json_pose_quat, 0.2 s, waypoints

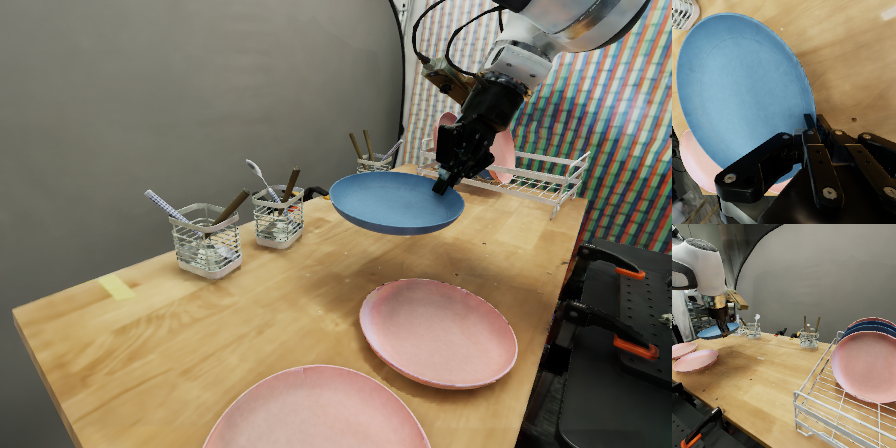R 429 125 156, 22 39 -89, -30 -85 -44, 4. Camera 230 630 319, 59 -69 -42, -75 -66 3
{"arm": {"position": [0.429, 0.125, 0.156], "rotation": [0.217, -0.958, 0.175, -0.075], "gripper": 0.004}}

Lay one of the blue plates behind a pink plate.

{"arm": {"position": [0.470, 0.190, 0.095], "rotation": [0.238, -0.945, 0.215, -0.064], "gripper": 0.000}}
